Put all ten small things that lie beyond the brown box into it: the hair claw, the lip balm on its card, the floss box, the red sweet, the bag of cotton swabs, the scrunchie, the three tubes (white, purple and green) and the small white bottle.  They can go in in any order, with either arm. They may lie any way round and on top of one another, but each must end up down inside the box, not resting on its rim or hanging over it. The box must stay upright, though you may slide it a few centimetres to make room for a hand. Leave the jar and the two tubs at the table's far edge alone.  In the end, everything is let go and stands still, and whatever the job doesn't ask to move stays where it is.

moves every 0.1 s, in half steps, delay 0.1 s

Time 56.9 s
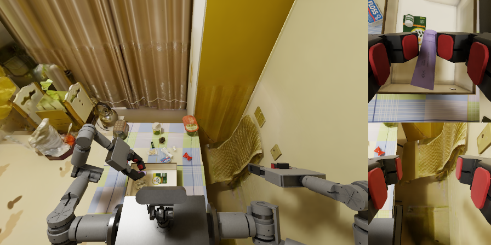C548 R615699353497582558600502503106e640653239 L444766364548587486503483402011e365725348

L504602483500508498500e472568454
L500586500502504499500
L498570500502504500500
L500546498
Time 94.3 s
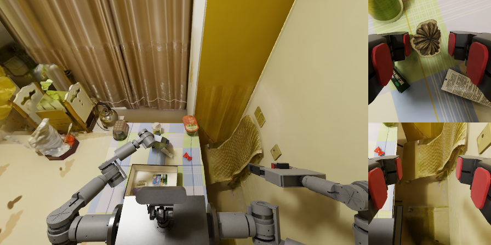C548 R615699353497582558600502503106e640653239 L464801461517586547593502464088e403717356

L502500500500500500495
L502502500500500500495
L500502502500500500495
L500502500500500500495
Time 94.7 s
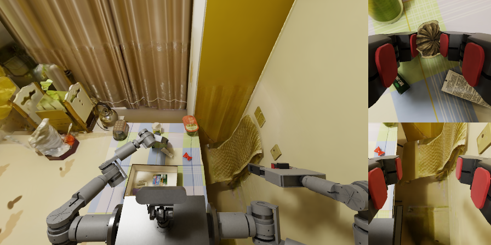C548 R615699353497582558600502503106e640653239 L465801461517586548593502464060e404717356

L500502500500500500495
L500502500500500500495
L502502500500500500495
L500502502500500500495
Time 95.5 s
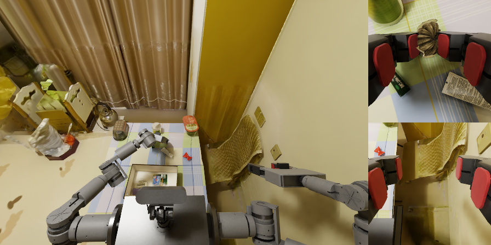C548 R615699353497582558600502503106e640653239 L465801462517586548593502464023e404717356

L500500500500500500495
L500500500500500500495
L500500500500500500495
hold
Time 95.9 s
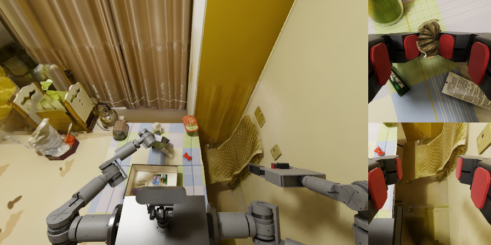C548 R615699353497582558600502503106e640653239 L465801462517586548593502464013e404717356

hold
L500488492498500500500
L500476482496500499507
L499450463494500501500
L501426445491500502500
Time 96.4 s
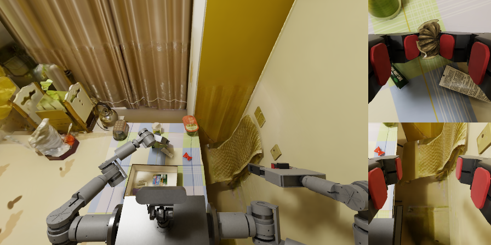C548 R615699353497582558600502503106e640653239 L465797457517588545593501463013e404714357

L498406432489498501500
L500394424487500501500
L498398415487500503500
L502402408487500503500
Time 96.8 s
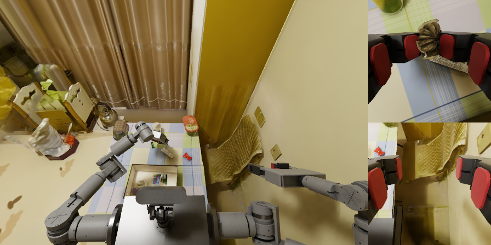C548 R615699353497582558600502503106e640653239 L465778443516591538593499464013e403707358

L502424391483500502500
L502438383483500502500
L502460375483500504500
L501480369481500503500
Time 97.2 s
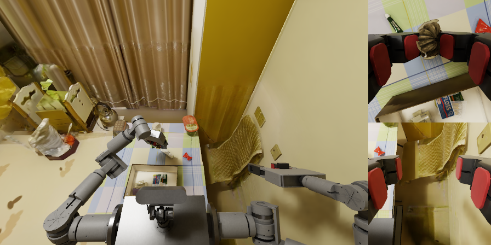C548 R615699353497582558600502503106e640653239 L466761417514596526594496465013e406698358

L502492367481500503500
L502498367481500503500
L500504366481502503500e500506500
L502508367481502502500e493502502
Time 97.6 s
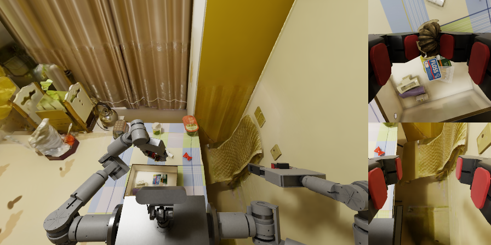C548 R615699353497582558600502503106e640653239 L466760392512598513594493466013e410700358

L501530369483502502500
L501548379484502504500
L502578393485500502500e484550498
L502596410487500501500e465556500
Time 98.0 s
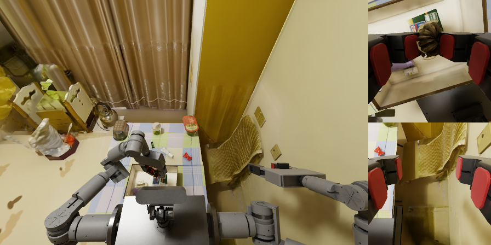C548 R615699353497582558600502503106e640653239 L468770363511599500594490466013e409708357

L499602430489500501500
L498598448491500502500
L501580461494500501500
L501562469496500501500
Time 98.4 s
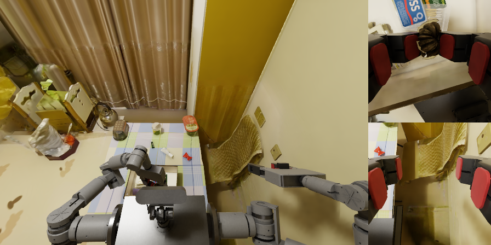C548 R615699353497582558600502503106e640653239 L467788351510599494593489466013e404720356

L501542480
L501526486
L499510494
hold
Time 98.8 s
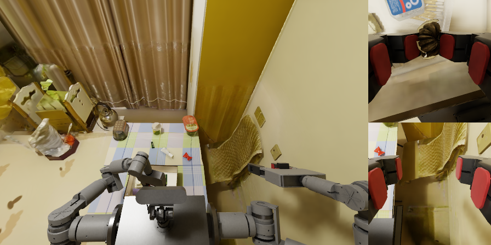C548 R615699353497582558600502503106e640653239 L467796348509599493593489466013e403726354

hold
hold
L500500500498500500540
L500498500498500500540
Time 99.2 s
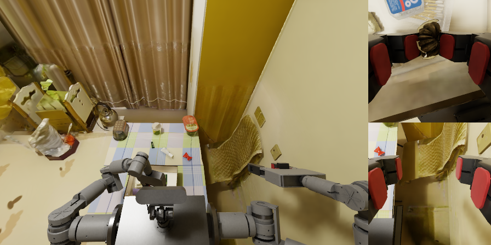C548 R615699353497582558600502503106e640653239 L467796347509599493593489466020e403726354

L500496500500500500540
L500494500500500500540
L500482508501498502540
L498472516503496503525
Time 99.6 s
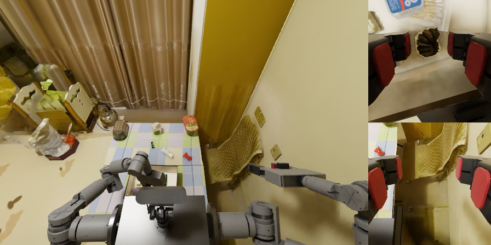C548 R615699353497582558600502503106e640653239 L467795347509599492594489467091e403725354

L494440533508490502507
L488412549509486504500
L483402568513484505500
L483398584517482506500
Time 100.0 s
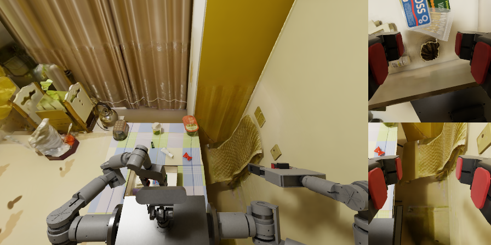C548 R615699353497582558600502503106e640653239 L465778358506600500597494475106e407712357

L479416604523480508500e501406511
L475436619527480509500e497424505
L472462631529482507500
L471484635529484507500
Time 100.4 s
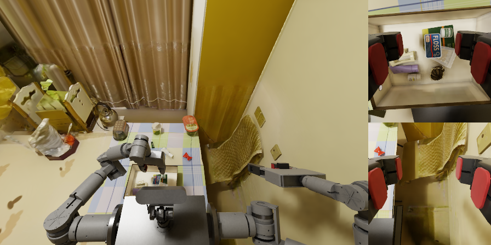C548 R615699353497582558600502503106e640653239 L460764382499598519599503489106e407698359

L473496635531484508500
L472500637533484506500e509530498
L471516633532484504500e509554498
L469530634534482504500
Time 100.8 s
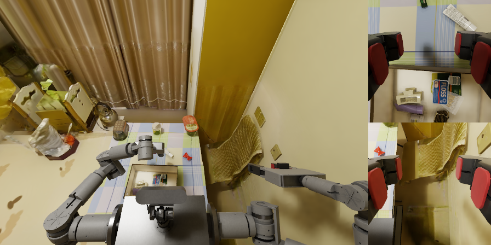C548 R615699353497582558600502503106e640653239 L454765412491591541600508503106e407701358

L473546627534484504500
L476558622534484502500
L478566606531486499500e511620472
L478574591529486499500
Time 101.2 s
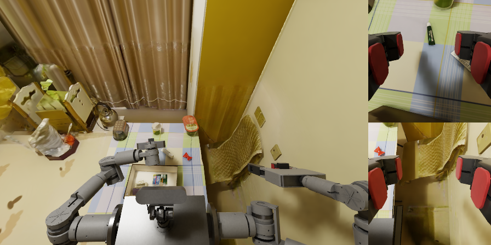C548 R615699353497582558600502503106e640653239 L449775434484580558598508515106e406713357

L484562572525488500500
L486550556519490498500
L491534535513494499500
L495520521508496500500e510542476
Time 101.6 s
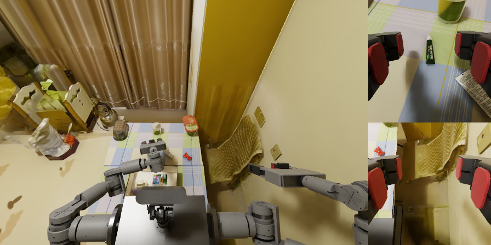C548 R615699353497582558600502503106e640653239 L446788448480570568597504524106e408731350

L500510510e508528483
L501500502
L500502498
hold
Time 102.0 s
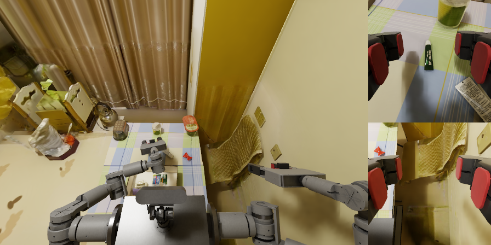C548 R615699353497582558600502503106e640653239 L445789451479567571597503526106e409735348

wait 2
L498506510
L496512517
L495518519e504524484
L493524519502502499500e507532479
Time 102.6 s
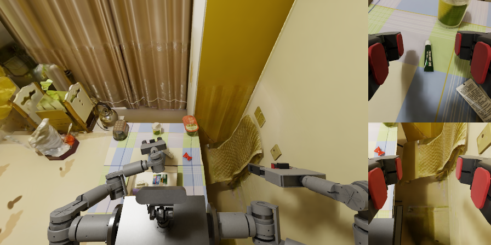C548 R615699353497582558600502503106e640653239 L445791453479567571597503526106e409736348

L494524515
L495524511
L498520508
L501518504e514516483
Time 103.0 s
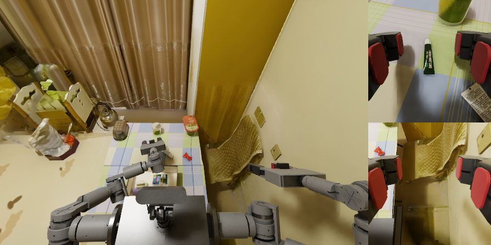C548 R615699353497582558600502503106e640653239 L444796455480567571597503525106e409740345

L500516500e517520482
L500512500
L500508500
L500504500
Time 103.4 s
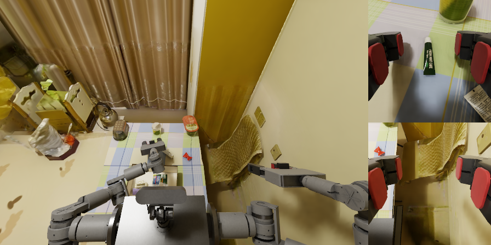C548 R615699353497582558600502503106e640653239 L444799456480567572597503525106e411743342

hold
Le510504494
Le510504494
hold
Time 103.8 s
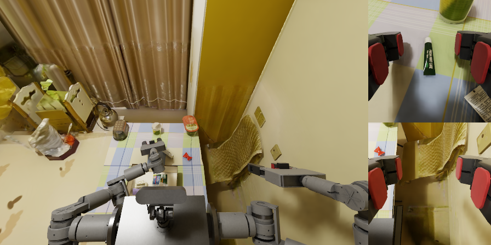C548 R615699353497582558600502503106e640653239 L444799456480567572597502525106e411744342

hold
hold
L500500500500500500495
L500502500500500500495
L498502501500500502492
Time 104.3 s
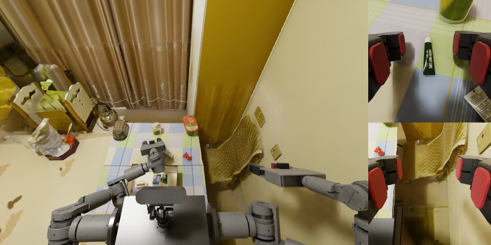C548 R615699353497582558600502503106e640653239 L444799456480567572597502525096e411744342

L500502500500500500492
L500502500500500500492
L500504500500500500492
L502502500500500500492
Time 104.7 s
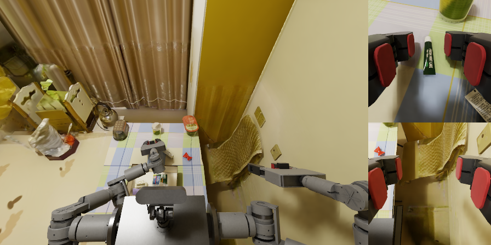C548 R615699353497582558600502503106e640653239 L444800456480567571597503525082e412744341

L500502500500500500492
L500502502500500500492
L500502502500500500492e508506494
L500502500500500500493e508506492
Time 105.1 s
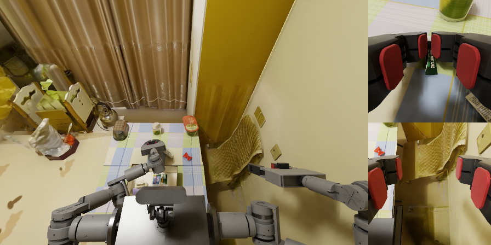C548 R615699353497582558600502503106e640653239 L443800456480567571597503525038e412744341

L500504498500500500492
L502502500500500500496
L500504500500500500492
L500502500500500500496
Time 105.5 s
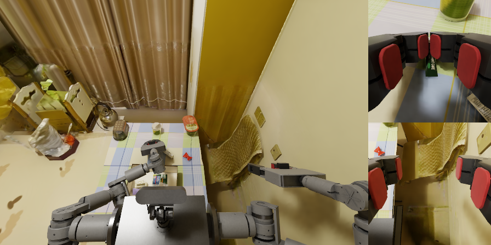C548 R615699353497582558600502503106e640653239 L443801457479567572597503525006e412745340

L500502500500500500495
L502504500
L500506500
L500504500
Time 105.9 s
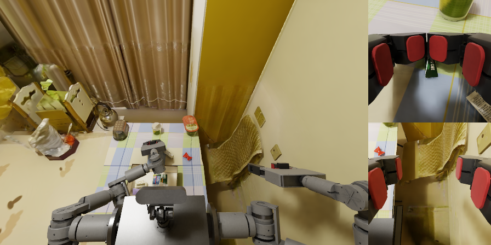C548 R615699353497582558600502503106e640653239 L444801457480567572597503525002e412745340

L500502500
hold
hold
hold
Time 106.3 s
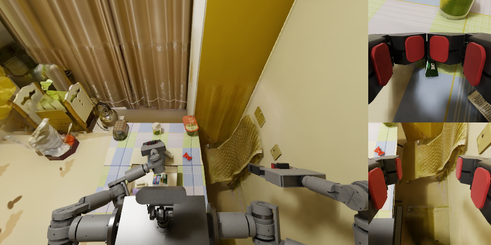C548 R615699353497582558600502503106e640653239 L444802456480567571597503525002e412745340

hold
L500486500500500500540
L500472500500500500540
L501470496500500500540
L500500500500500500540
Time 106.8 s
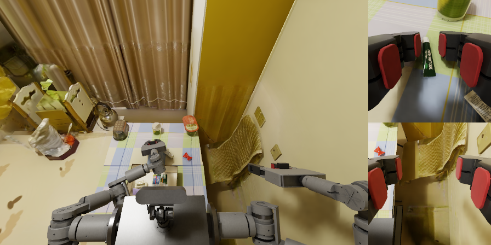C548 R615699353497582558600502503106e640653239 L444801455480568571597503525058e413745340

L500500500500500500540
L504484501500500498526
L498506501500500500512
L500508502
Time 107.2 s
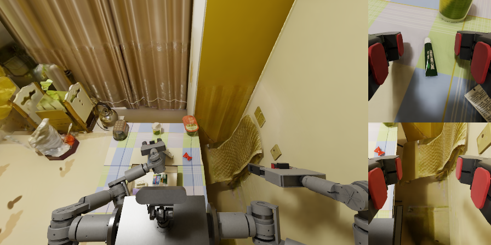C548 R615699353497582558600502503106e640653239 L444799456480567572597503524106e413745340

hold
hold
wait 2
L500504502498496500500
L497506503496492499500
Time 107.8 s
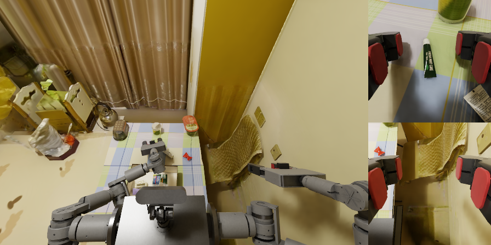C548 R615699353497582558600502503106e640653239 L444800456480567572597503525106e413744340

L499504504498494500500
L500504502498494500500
L498506500
L504504501
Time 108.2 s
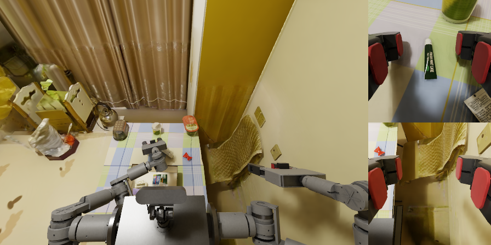C548 R615699353497582558600502503106e640653239 L443800457476568570596503529106e416742341

L500504500
L500504500
L500504500
L502504499
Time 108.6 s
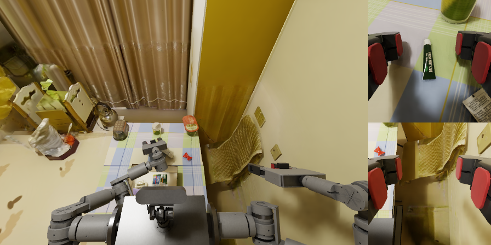C548 R615699353497582558600502503106e640653239 L444800458476567570596504529106e417741341

hold
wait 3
L499498498
L499492494499500498500
L501496494
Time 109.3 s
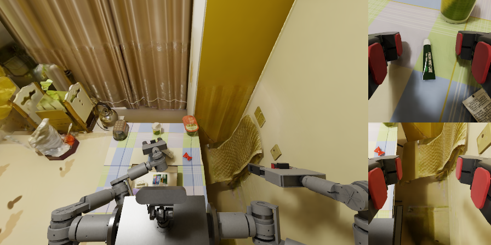C548 R615699353497582558600502503106e640653239 L444800457477568569596503529106e417741341

hold
hold
hold
L500500500500500500495
L500500500500500500495
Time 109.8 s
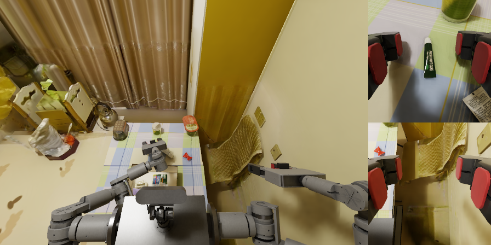C548 R615699353497582558600502503106e640653239 L444800457477568569596503529101e416742341

L500500500500500500492
L500500500500500500492
L500500500500500500492
L500500500500500500492
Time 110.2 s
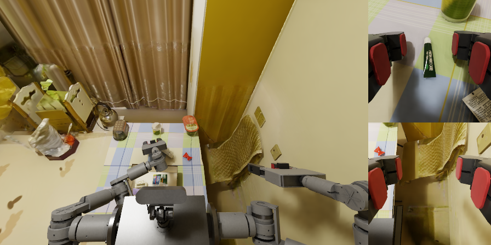C548 R615699353497582558600502503106e640653239 L444800457477568569596503529080e416742341

L500500502500500500492
L500500500500500500492
L500500500500500500492
L500500500500500500492
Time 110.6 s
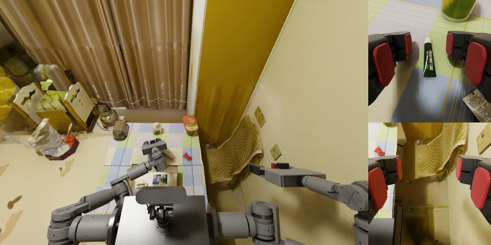C548 R615699353497582558600502503106e640653239 L444800457477568569596503529048e416742341

L500498500500500500492
L500500500500500500492
L500500500500500500495
L500500500500500500492
